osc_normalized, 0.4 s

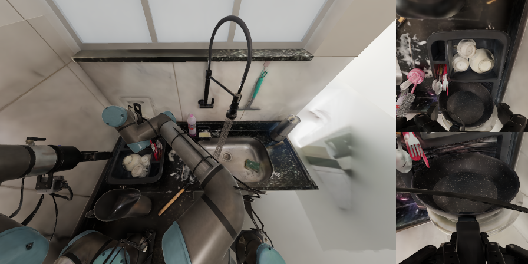R 648 328 328, 62 19 -76, 9 95 31, 37. L 369 371 424, 46 1 -89, -1 100 0, 88. Camera 176 -30 853, 58 0 -82, -1 -100 0

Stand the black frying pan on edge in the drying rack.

[0.089, 0.001, -0.052, -0.006, 0.078, 0.003, 1.00, 0.000, 0.000, 0.000, 0.000, 0.000, 0.000, -1.00]
